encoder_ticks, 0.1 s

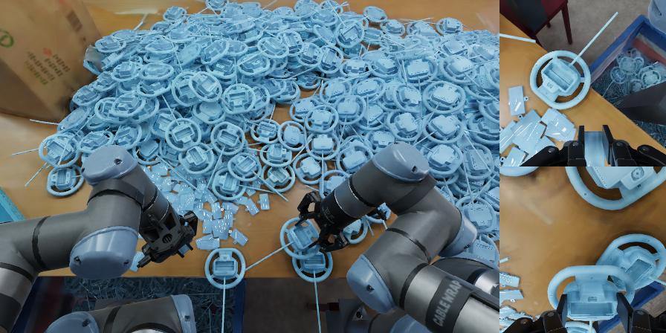R joints -50 -70 -151 -43 115 103, 226 -141 77, -20 38 -90, -88 -47 -1, 57. L joints -80 -60 -145 -82 81 -209, 188 157 84, -26 -21 -94, -64 77 0, 23. Camera 78 -1 750, 45 0 -89, 0 -100 0
1484,1249,335,1559,3356,3225,57,1135,1364,400,1112,2964,-329,23

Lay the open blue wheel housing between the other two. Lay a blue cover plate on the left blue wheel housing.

1509,1205,375,1500,3365,3090,17,1144,1408,365,1126,2920,-456,0
